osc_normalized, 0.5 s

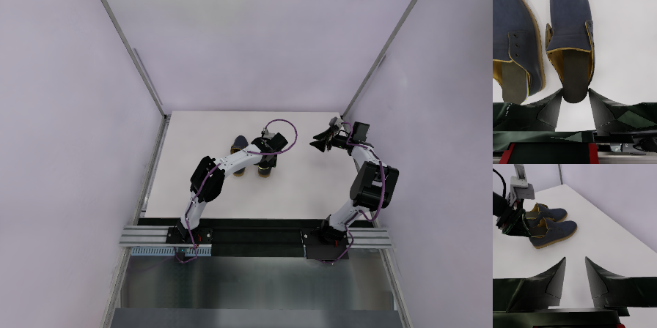R 422 -279 182, 49 85 -20, 86 -50 -2, 40. L 338 -40 102, 52 -7 -85, -13 -99 0, 54. Camera -156 48 946, 50 0 -87, 1 -100 0

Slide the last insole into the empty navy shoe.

[0.000, 0.000, 0.000, 0.000, 0.000, 0.000, 0.09, 0.000, 0.000, 0.000, -0.005, -0.006, 0.004, 0.67]
